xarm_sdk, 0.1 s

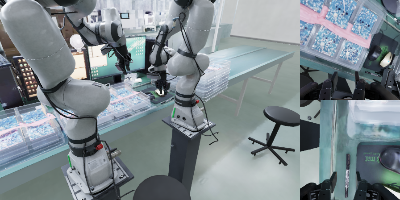R 261 -368 79, -17 -4 -98, 98 9 -18, 42. L 291 -83 302, 12 -28 -95, 43 -85 31, 39. Camera -581 424 647, 69 -54 -48, -62 -79 1
right.set_servo_cartesian([260.9, -368.3, 79.4, -169.8, 1.1, 95.5])
right.set_gripper_position(403)
left.set_servo_cartesian([290.6, -83.2, 302.3, 162.1, 1.2, 26.3])
left.set_gripper_position(373)

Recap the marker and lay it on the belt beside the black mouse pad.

right.set_servo_cartesian([262.6, -365.4, 100.2, -167.9, -0.1, 95.0])
right.set_gripper_position(477)
left.set_servo_cartesian([290.5, -83.2, 302.2, 162.1, 1.3, 26.4])
left.set_gripper_position(377)
